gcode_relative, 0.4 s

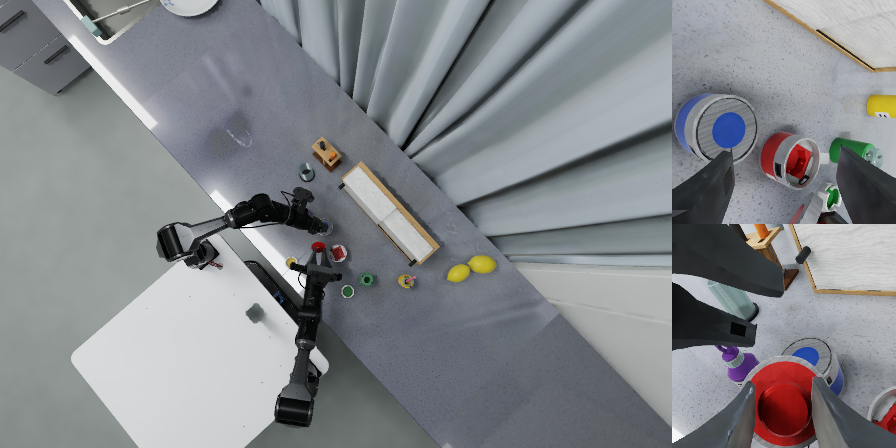R 335 2 121, 69 63 -36, 53 -78 -34, 27. L 390 66 128, 40 -56 -73, 23 -71 67, 58. Camera 358 -55 1299, 6 7 -100, 75 -66 0

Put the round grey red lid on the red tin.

T1 G91 G1 X-21.6 Y-31.2 Z14.6 A9.8 B-3.3 C-1.3 S0.0
T2 G91 G1 X-28.5 Y-22.7 Z10.9 A-8.3 B5.1 C-1.0 S58.2
